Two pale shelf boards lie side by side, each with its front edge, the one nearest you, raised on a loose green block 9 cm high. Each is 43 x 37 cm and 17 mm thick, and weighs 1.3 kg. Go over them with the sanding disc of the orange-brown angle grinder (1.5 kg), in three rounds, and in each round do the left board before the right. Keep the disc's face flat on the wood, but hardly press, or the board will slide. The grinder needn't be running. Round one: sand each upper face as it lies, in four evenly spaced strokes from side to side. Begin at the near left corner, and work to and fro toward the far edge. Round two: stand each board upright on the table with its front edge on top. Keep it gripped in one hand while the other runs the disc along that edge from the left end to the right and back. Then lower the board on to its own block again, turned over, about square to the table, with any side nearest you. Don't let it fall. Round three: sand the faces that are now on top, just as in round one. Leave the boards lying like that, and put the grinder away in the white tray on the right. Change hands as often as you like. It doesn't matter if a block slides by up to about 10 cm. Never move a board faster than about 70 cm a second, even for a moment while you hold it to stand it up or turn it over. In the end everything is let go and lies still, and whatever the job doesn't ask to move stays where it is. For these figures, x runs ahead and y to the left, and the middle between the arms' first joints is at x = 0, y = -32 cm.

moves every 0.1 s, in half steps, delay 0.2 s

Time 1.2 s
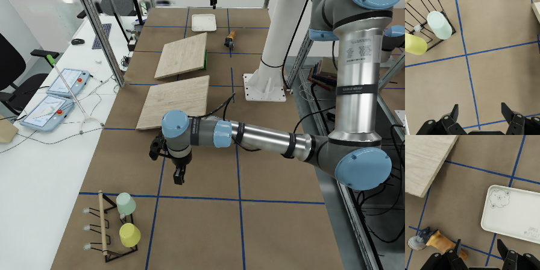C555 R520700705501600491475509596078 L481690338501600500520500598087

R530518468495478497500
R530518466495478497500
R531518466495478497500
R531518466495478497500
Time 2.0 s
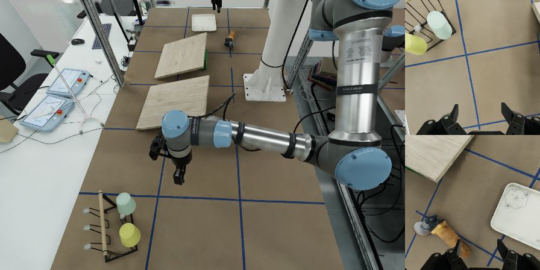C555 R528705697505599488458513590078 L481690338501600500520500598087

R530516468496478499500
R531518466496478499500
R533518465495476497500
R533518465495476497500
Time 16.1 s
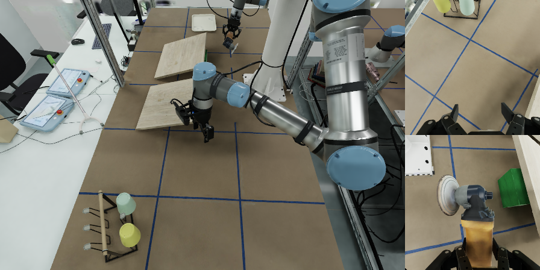C555 R546721619476596484404479520053 L497687380495599486447509584087

R486496446500498513490 L512498532499484502500
R486496446500500513490 L512498532499484502500
R486496448500500513490 L512498532497484503500
R486496448500500513490 L512498532497484503500
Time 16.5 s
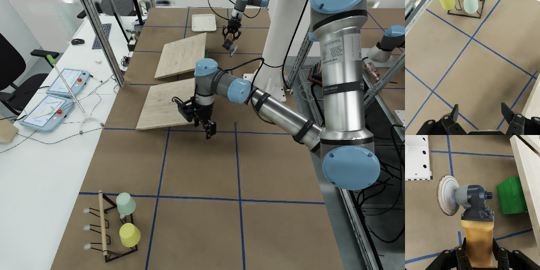C555 R545721614472595484405475520053 L499687383495599485442510581087

R486496448498498513490 L512498532497484503500
R488496447498498513490 L512498534497484503500
R488496447498498513490 L512498534499484502500
R488496447500498513490 L512498534499484502500
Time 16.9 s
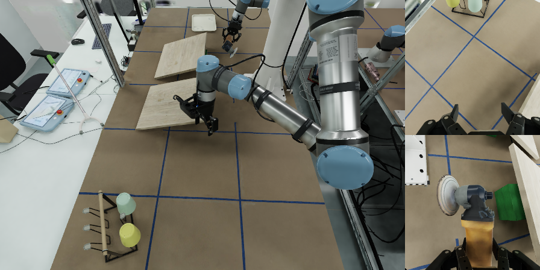C555 R544721608467593484406470519053 L500687387495598483437510577087

R486498448500498513490 L512498534499484502500
R486498448500498513490 L512500532497484503500
R487498450500498513490 L512500532497484503500
R487498450500498513490 L512500532497484503500
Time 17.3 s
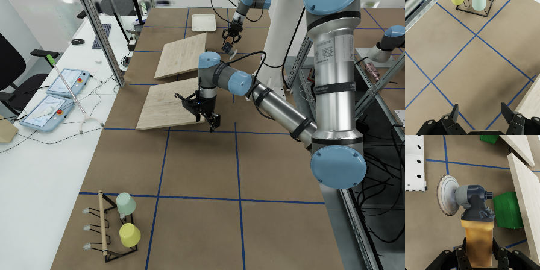C555 R542720602463591483408466518053 L501687391495598482432510572087

R487498450500498513490 L514500531497484503500
R486498448500498513490 L514500531499484502500
R486498448500498513490 L514500531499484502500
R486498448500498513490 L512500534499484502500
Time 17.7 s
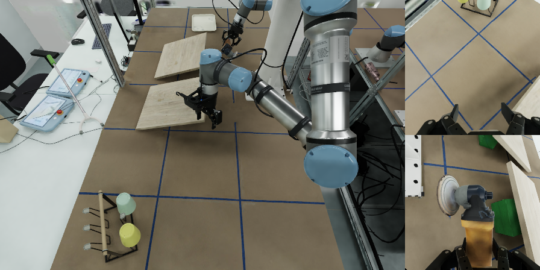C555 R541720597459589483409462518053 L503687394495598481427510567087

R486498448500498513490 L512500534497484503500
R486498448500498513490 L512500534497484503500
R487498450499498511490 L512500532497484503500
R487498450499498511490 L512500532497484503500
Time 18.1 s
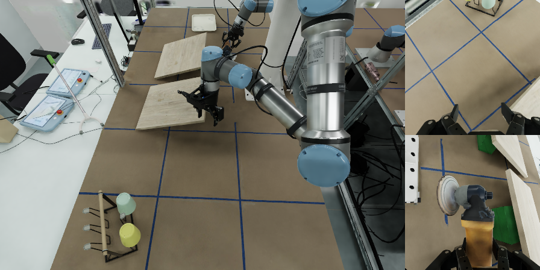C555 R539720591455587482411457517053 L504687398496598479422510562087

R487498450500498513490 L512500532499484502500
R486498448500498513490 L512500532499484502500
R488498447500498513490 L512502534499484502500
R488498447500500513490 L512502534499484502500
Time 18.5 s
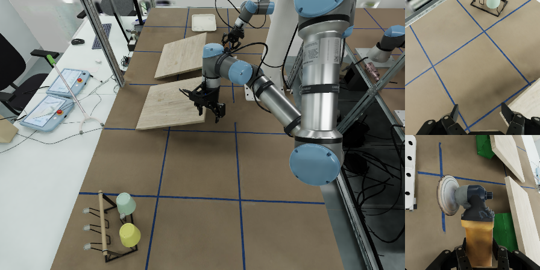C555 R538719584451585482413453516053 L506687402496597478418509556087

R488496447500500513490 L512502534497484503500
R486496448500500513490 L514502531497484503500
R487496450498498513490 L514502531497484503500
R487498450498498513490 L514500531497484503500
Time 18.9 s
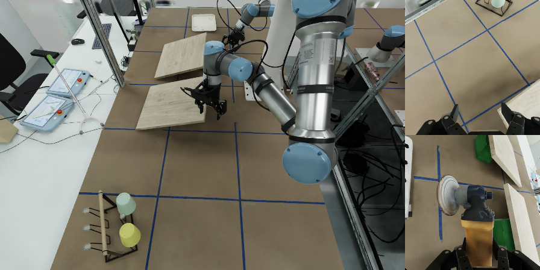C555 R537719579447583482415450515053 L507688406497597477414509551087

R487500450498498513490 L512500532499484502500
R488502447498498515490 L512500532499484502500
R488502447500498515490 L512502534499484502500
R488502447500498515490 L512502534499484502500
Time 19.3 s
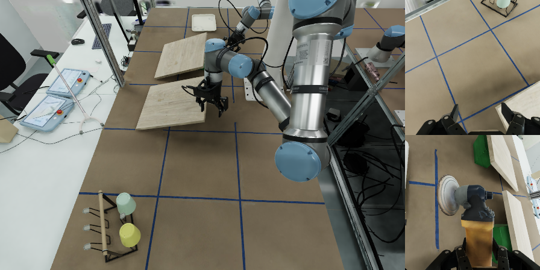C555 R535719574444580481417446515053 L509688409497597476411509545087

R486504448500498515490 L512502534496484501500
R486502448500498515490 L512502534496484501500
R487502450500498513490 L512502532496486501500
R489506449498498515490 L514502531497486503500
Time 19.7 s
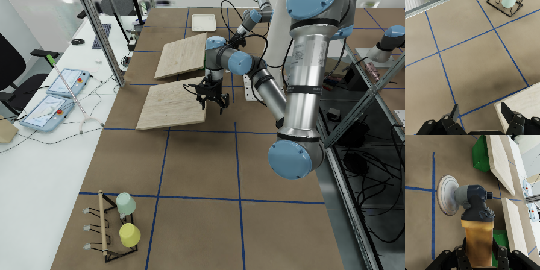C555 R534720568439577481420441514053 L510688413498597475408508539087

R489510451498498515490 L514502531499484502500
R489514451498498515490 L514502533499484502500
R489516451499498517490 L514502533499484502500
R488518452499498517490 L512502534497484503500
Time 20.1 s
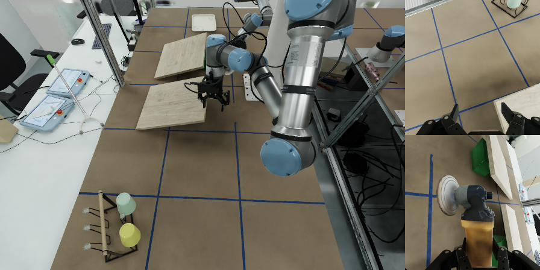C555 R532721562435573480424436513053 L512689418499596473406508532087

R488518452499498517490 L512502534497484503500
R488518452499498517490 L512502534497484503500
R491516455498498515490 L512502532497484503500
R491518457498498515490 L514502533497482503500
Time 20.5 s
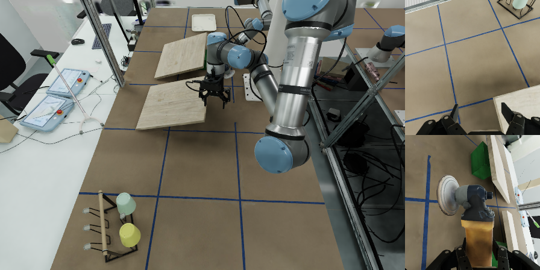C555 R531723557431570479428432512053 L513689421500596472404507526087

R492520461498498515490 L515502537497480503500
R491524463498498515490 L516502541497480503500
R491526463498498515490 L517504543497478503500
R491526463498498515490 L518504545497478503500
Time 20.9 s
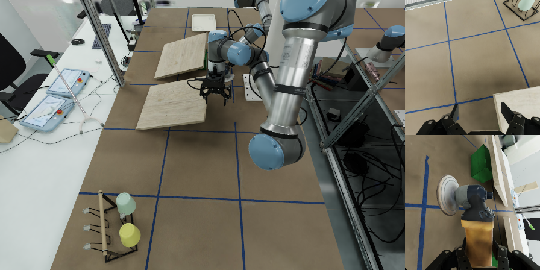C555 R530726552428566479431428511053 L515689425501596471402506519087

R493522469498498515490 L516504539497480503500
R494522475500498513490 L516504541497480503500
R496522480499500511490 L516504541497480503500
R497524484498500509490 L517504543497478503500
